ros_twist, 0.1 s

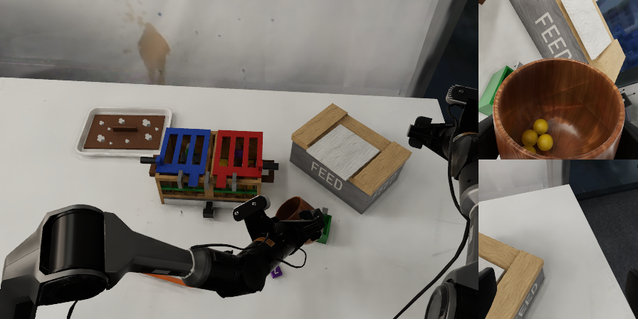R 387 -414 268, 77 -23 -59, -29 -96 0, 98. L 274 -155 120, 74 -49 -46, -1 -69 72, 76. Camera -152 -69 821, 63 5 -77, 8 -100 0

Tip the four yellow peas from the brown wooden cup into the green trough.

right_twist: {linear: {x: 0.000, y: 0.000, z: 0.000}, angular: {x: 0.00, y: 0.00, z: 0.00}}
right_gripper: {position: 0.099}
left_twist: {linear: {x: 0.007, y: -0.061, z: -0.021}, angular: {x: -0.05, y: -0.02, z: -0.05}}
left_gripper: {position: 0.034}
